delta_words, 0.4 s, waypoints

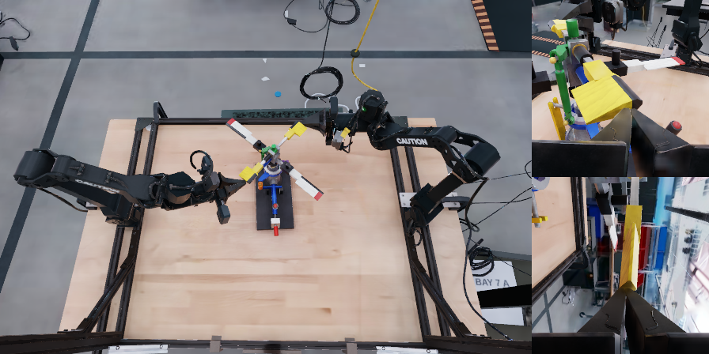R 100 807 529, -100 7 5, -7 -100 0, 0. L -82 807 337, 89 30 34, 35 2 -94, 0. Camera 1023, -2 92 40, 100 2 0

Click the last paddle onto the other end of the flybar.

R left 2 up 2 near 1 ccw 1 L up 1 away 2 tipaway 0
